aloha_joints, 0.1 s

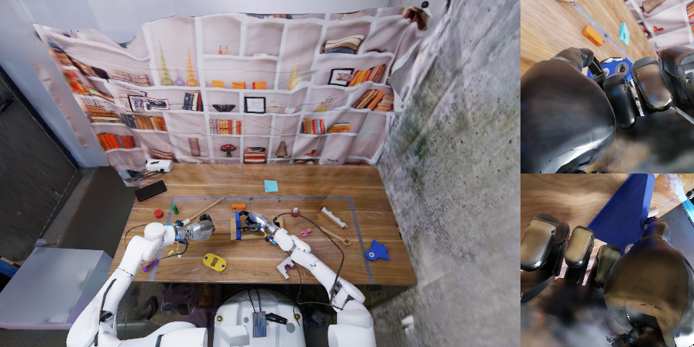R joints -30 -26 -49 -75 -7 9 2, 566 111 78, -7 97 -25, -100 -7 1, 49, tips 40 -138 241, 41 -199 240, 36 -146 143, 59 -145 137, 72 -151 119. L joints 58 70 0 -115 121 -34 42, 519 256 186, 83 4 -55, 5 -100 0, 0, tips -34 172 214, -38 179 217, -21 159 126, 2 160 127, 18 171 111. Camera -65 37 1289, 62 -3 -78, -2 -100 2
[1.018, 1.217, 0.004, -2.012, 2.106, -0.595, 0.728, 0.00, -0.034, 0.172, 0.214, -0.038, 0.179, 0.217, -0.021, 0.159, 0.126, 0.002, 0.160, 0.127, 0.018, 0.171, 0.111, -0.524, -0.450, -0.853, -1.312, -0.120, 0.156, 0.040, 0.52, 0.040, -0.138, 0.241, 0.041, -0.199, 0.240, 0.036, -0.146, 0.143, 0.059, -0.145, 0.137, 0.072, -0.151, 0.119]

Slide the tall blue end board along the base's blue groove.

[1.018, 1.217, 0.004, -2.012, 2.106, -0.595, 0.728, 0.00, -0.034, 0.172, 0.214, -0.038, 0.179, 0.216, -0.021, 0.159, 0.126, 0.002, 0.160, 0.127, 0.018, 0.171, 0.111, -0.516, -0.456, -0.859, -1.289, -0.119, 0.201, 0.050, 0.03, 0.040, -0.138, 0.241, 0.041, -0.199, 0.240, 0.036, -0.146, 0.143, 0.059, -0.145, 0.137, 0.072, -0.151, 0.119]
